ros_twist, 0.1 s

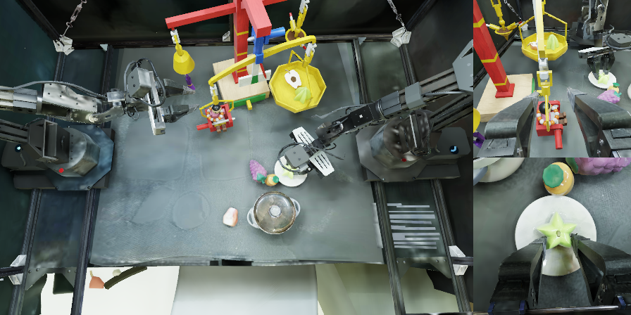R -46 -174 20, -25 43 -87, 86 50 0, 28. L 82 101 219, 24 -94 -25, -97 -25 0, 32. Camera -257 -3 828, 29 0 -96, -2 -100 0

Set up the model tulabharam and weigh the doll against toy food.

right_twist: {linear: {x: 0.005, y: -0.001, z: 0.005}, angular: {x: 0.01, y: 0.05, z: -0.03}}
right_gripper: {position: 0.000}
left_twist: {linear: {x: 0.000, y: 0.000, z: 0.000}, angular: {x: 0.00, y: 0.00, z: 0.00}}
left_gripper: {position: 0.032}
